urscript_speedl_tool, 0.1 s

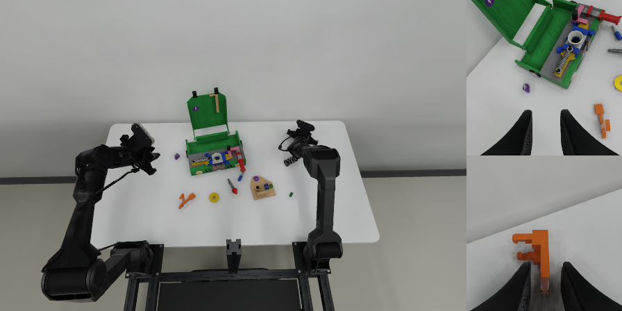R 354 969 697, 39 48 78, 89 1 -45, 23. L -253 675 399, 33 77 54, 67 21 -71, 19. Camera 991, 1 87 50, 100 -1 0

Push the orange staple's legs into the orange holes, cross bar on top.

speedl(in_tool([-0.005, -0.003, 0.002, 0.00, -0.04, -0.01]), a=5) # right
rq_move(255) # right
speedl(in_tool([0.000, 0.000, 0.000, 0.00, 0.00, 0.00]), a=5) # left
rq_move(207) # left
